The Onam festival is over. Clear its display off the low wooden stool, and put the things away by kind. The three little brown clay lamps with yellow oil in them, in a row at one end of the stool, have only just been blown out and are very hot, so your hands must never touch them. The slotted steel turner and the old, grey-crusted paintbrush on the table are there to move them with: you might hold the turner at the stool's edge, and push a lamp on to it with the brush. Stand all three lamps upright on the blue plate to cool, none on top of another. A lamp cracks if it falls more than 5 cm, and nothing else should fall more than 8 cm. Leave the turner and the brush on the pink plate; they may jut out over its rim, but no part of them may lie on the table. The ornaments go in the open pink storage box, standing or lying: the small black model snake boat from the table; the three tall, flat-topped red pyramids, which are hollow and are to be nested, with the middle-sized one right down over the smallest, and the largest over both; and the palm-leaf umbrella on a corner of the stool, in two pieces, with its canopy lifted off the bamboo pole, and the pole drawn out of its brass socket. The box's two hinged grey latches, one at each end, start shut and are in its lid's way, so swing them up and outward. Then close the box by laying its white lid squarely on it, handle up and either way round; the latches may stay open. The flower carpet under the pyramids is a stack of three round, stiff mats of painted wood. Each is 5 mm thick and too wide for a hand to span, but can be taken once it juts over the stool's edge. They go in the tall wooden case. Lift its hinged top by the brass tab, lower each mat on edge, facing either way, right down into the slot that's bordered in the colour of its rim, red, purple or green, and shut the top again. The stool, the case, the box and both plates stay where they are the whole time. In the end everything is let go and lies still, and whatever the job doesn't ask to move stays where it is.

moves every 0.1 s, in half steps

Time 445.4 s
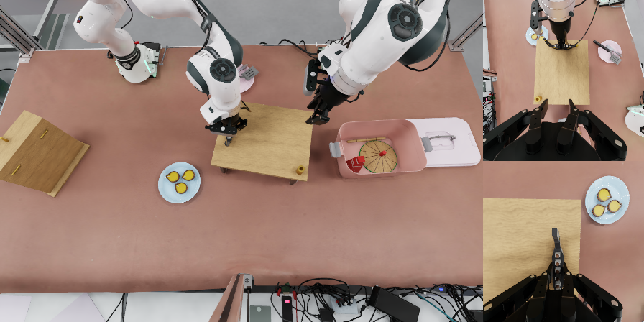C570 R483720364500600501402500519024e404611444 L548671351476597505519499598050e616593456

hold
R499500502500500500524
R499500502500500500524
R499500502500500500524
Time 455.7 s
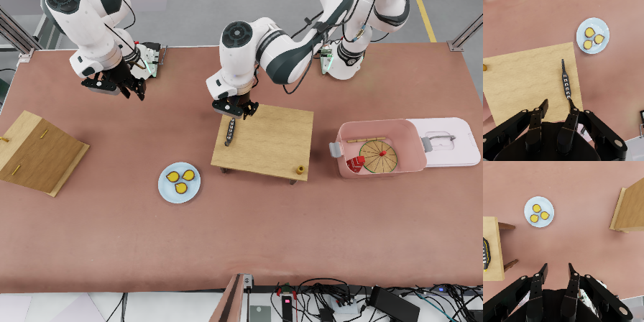C570 R402681379500600500402500519049e335595477 L491695366496600501406496535050e589606435

L467518486498478495500
L468516489498480495500
L469518491498482495500
L470518492499482493500
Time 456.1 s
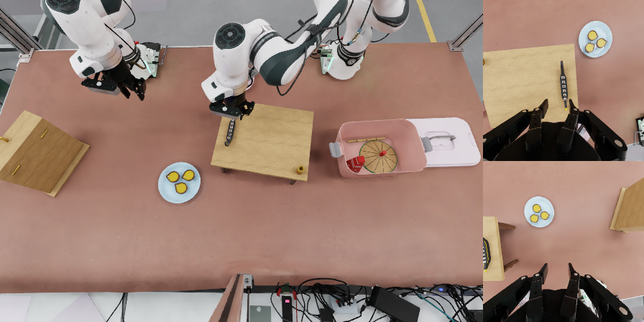C570 R402681379500600500402500519049e335595477 L488696366497600501404497527050e587608434

L470518492499484493500
L470520492498484495500
L473518491498486495500
L478518489498490495500
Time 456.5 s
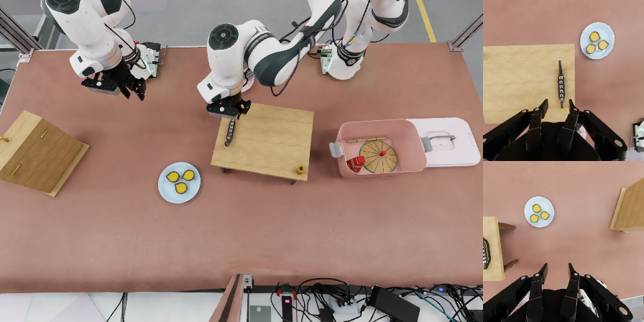C570 R402681379500600500402500519049e335595477 L485697367498600501402498521050e584610433

L486514489498492495500
L488512488497494496500
L491510487497496496500
L490510488
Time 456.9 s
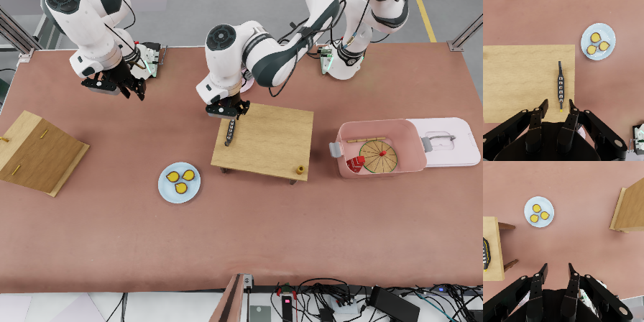C570 R402681379500600500402500519049e335595477 L484697366499600500402499520050e583611433

L491510491
L491510496
L495506497
hold
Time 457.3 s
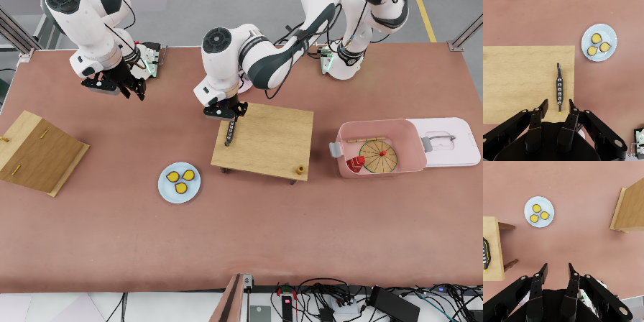C570 R402681379500600500402500519049e335595477 L483699365500600500402500519050e582613432

hold
L503496499
L504496502
L504498502
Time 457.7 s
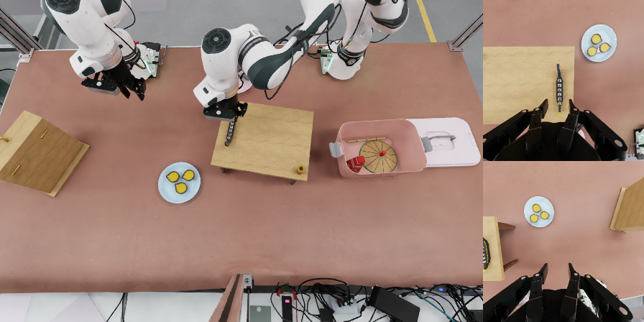C570 R402682379500600500402500519049e335595477 L483699365500600500402500519050e581613431

L504498502
L504498502
L504498502
L504498502
L504498502
L504498502
L504498502
L504498502
L504498502
L504498502
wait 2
L504502502
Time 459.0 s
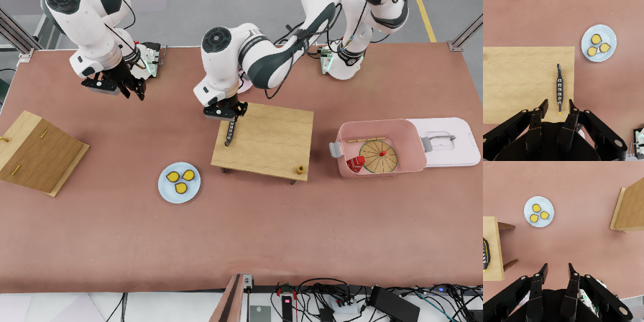C570 R402682379500600500402500519049e335595477 L483698365500600500402500519050e582613432

L504502502
L502502501
hold
hold
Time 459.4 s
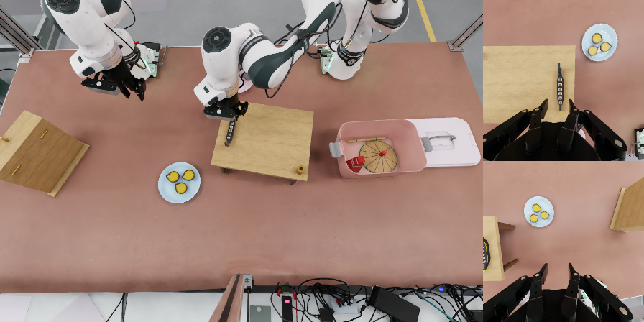C570 R402682379500600500402500519049e335595477 L484699365501600500402501519050e582612432

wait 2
L497530492
L498560486
L495578482501498503500
L492586485
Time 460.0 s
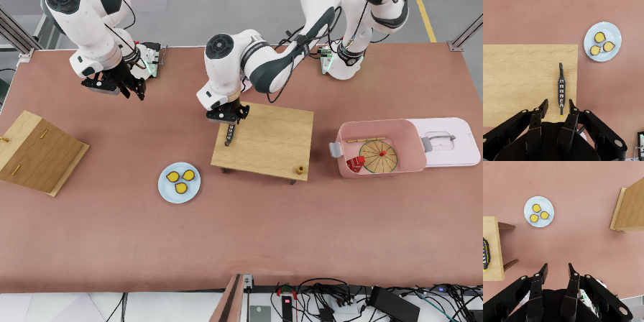C570 R402681379500600500402500519049e335595477 L485704365501600500402501518050e582613431

L488582488
L486570491
L486556493
L486544493
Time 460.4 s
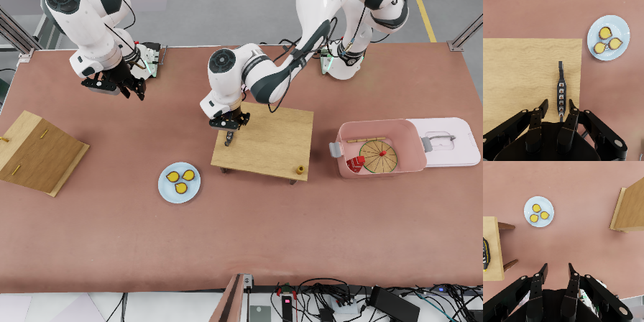C570 R402681379500600500402500519049e335595477 L485713364500600501402500518050e581615430

L486536493
L486532491
L486532491
L486532491
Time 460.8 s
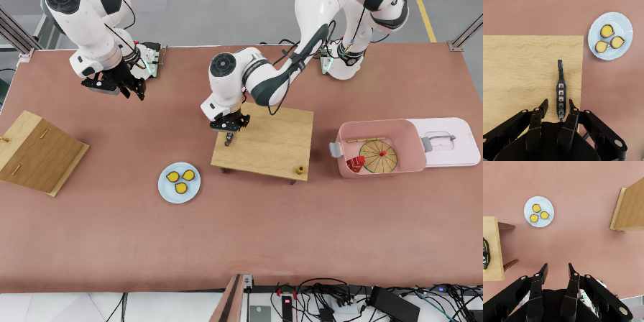C570 R402681379500600500402500519049e335595477 L485717364500600501402500518050e580615429

L486532491
L486530491
L486524491
L486518493
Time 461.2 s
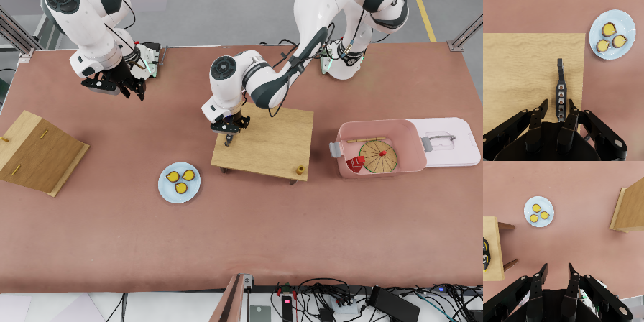C570 R402681379500600500402500519049e335595477 L485720364500600501402500518050e580616428

L486514493
L486512493
L486512493
L486512493
L486512493
L487510494
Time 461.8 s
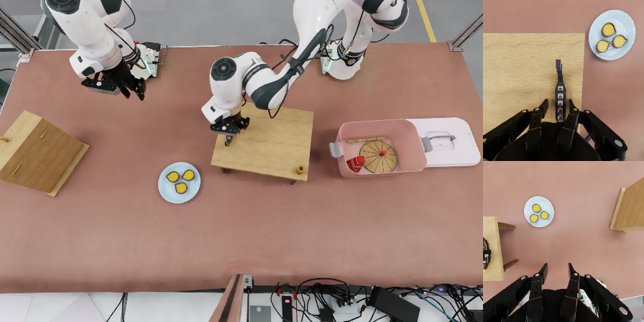C570 R402681379500600500402500519049e335595477 L484721364500600500402500518050e579617428

L489504495
L491500496
L494496499
L496496503
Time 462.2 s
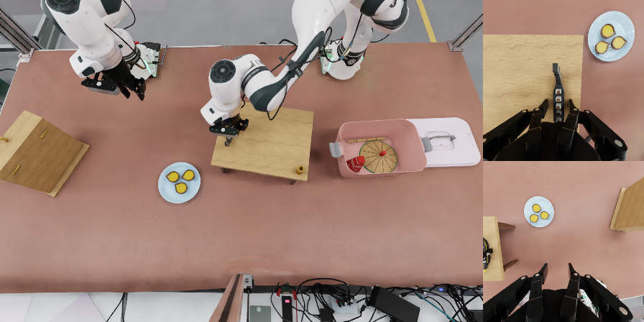C570 R402681379500600500402500519049e335595477 L483722363499600500402499518050e579618427

L498496504
L500498504
L503500504
L505500504
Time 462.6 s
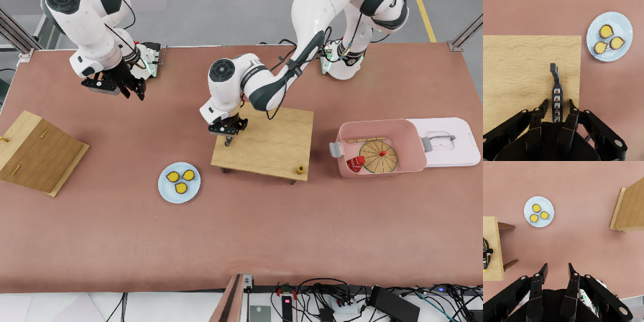C570 R402681379500600500402500519049e335595477 L483721363499600500402499518050e579618427

L505500503
L504500502
hold
hold
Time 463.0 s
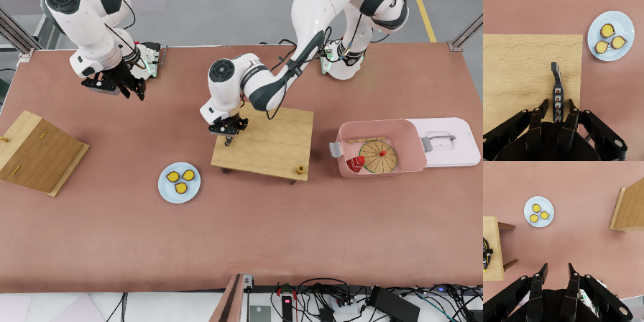C570 R402681379500600500402500519049e335595477 L483721363499600500402499518050e579618427

hold
hold
L500500500500500500460
L500500500500500500460
L500500500500500500460
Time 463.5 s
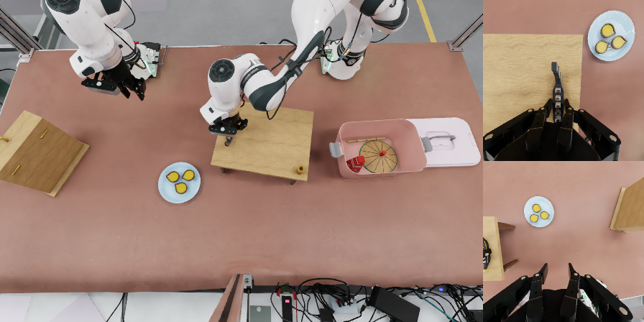C570 R402681379500600500402500519049e335595477 L483721363500600500402500518029e579618427

L500500500500500500467
L500500500500500500476
L500500500500500500476
L500500500500500500476
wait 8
L504456500
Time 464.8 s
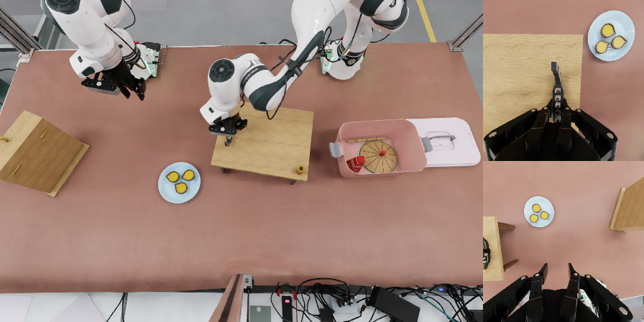C570 R402681379500600500402500519049e335595477 L483721363500600500402500518024e579617428

L507412499
L538412496500498500490
L567426495500496500490
L586454497500494500490
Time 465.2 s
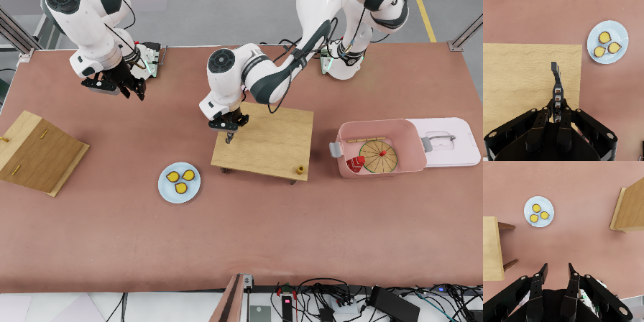C570 R402681379500600500402500519049e335595477 L486711361501600499401501516024e581615429

L605480500502494501490
L614496504504494502490
L616500508503494504490
L590500511502496505490
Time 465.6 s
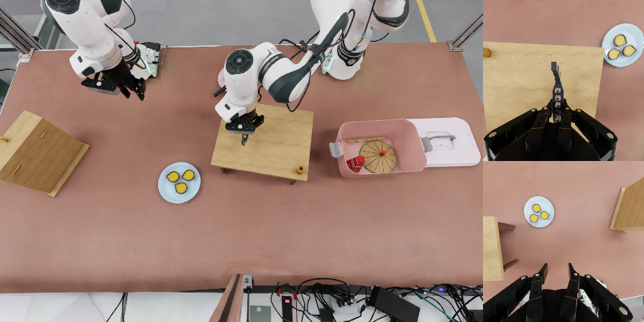C570 R402681379500600500402500519049e335595477 L500710359504600499401504512024e588609432

L590496513503496508490
L590496513503496508490
L599496512504496511490
L581496513504496511490
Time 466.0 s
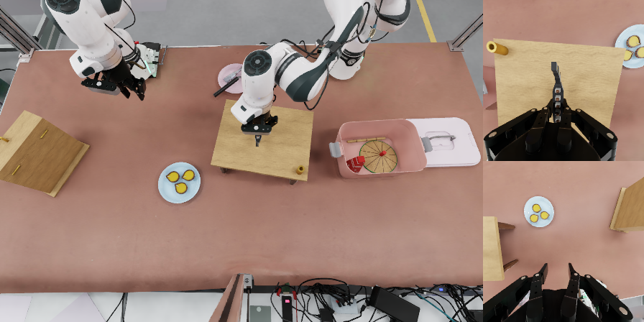C570 R402681379500600500402500519049e335595477 L512710358504600499401504510024e594604435

L585496513504496511490
L588496512502494510490
L597496512502494510490
L579496512502496510490
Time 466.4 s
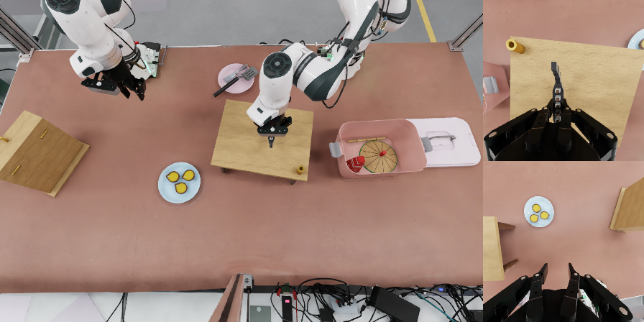C570 R402681379500600500402500519049e335595477 L524711356505600499400505507024e599601438

L583494512504496511490
L585494513503494512490
L595496511501494512490
L577496511501494512490
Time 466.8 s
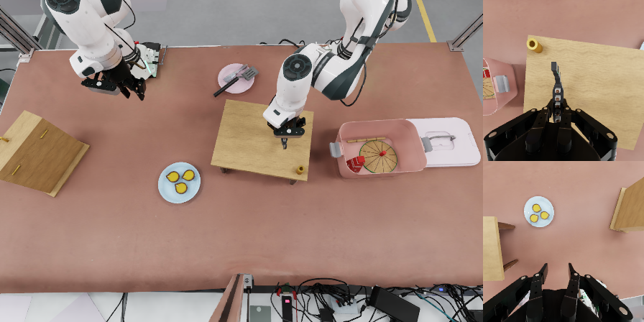C570 R402681379500600500402500519049e335595477 L534711355505600499400505504024e603599441

L581494513501494512490
L583494512501494512490
L593496510501494512490
L574496512501494512490
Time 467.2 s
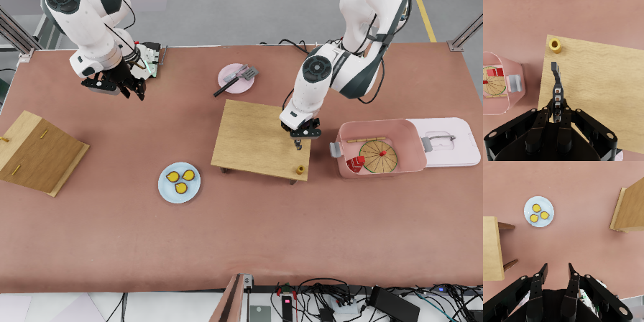C570 R402681379500600500402500519049e335595477 L548711354505600500400505501024e608596445

L577496511501494512490
L579496512501494512490
L589496510501494512490
L573496511500494513490
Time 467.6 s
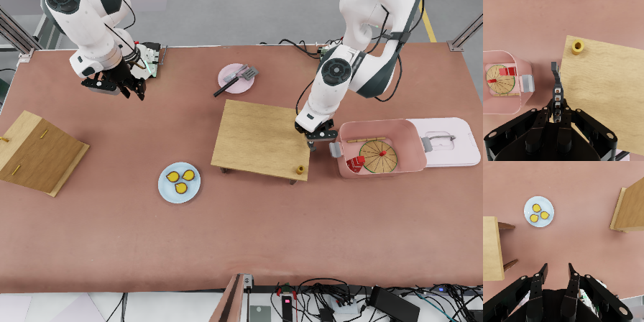C570 R402681379500600500402500519049e335595477 L558712353505600500400505498024e611595447

L575494510498494513490
L579494512498494513490
L588496512498494513490
L570496512498494513490
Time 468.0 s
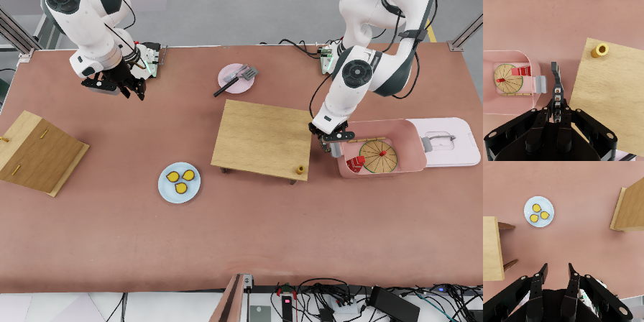C570 R402681379500600500402500519049e335595477 L570712352505600501400505495024e614594450

L573496511498494513490
L575496510498494513490
L585496508498494513490
L569496509498496513490
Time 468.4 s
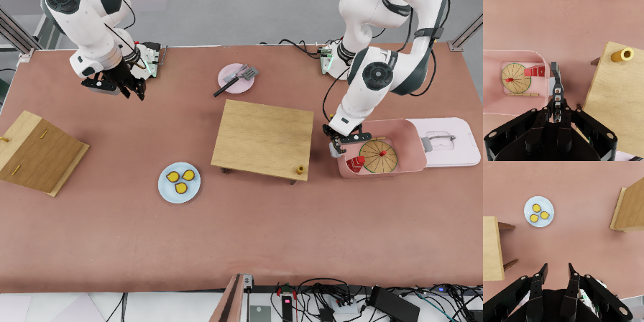C570 R402681379500600500402500519049e335595477 L584712351505600501400505492024e617593452

L571496510497494512490
L573496509497494512490
L582496509497494512490
L569496509497496512490
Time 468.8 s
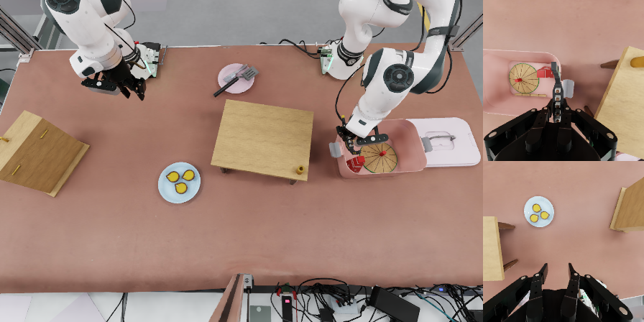C570 R402681379500600500402500519049e335595477 L595712350504600502401505488024e619593453

L573496509495494511490
L574496507495494511490
L583498507495494511490
L567496508496496509490
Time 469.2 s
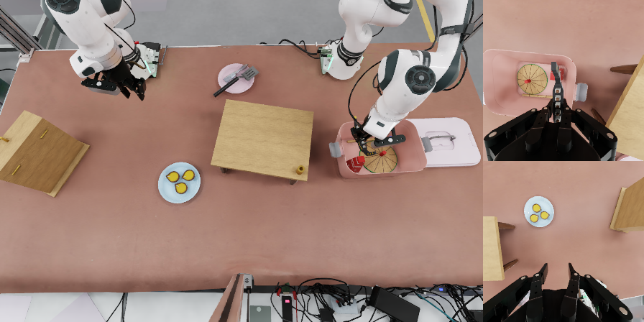C570 R402681379500600500402500519049e335595477 L607713349504600502401504485024e621593454

L572500508496496509490
L573504506494496508490
L575508505494496508490
L568534506494496508490
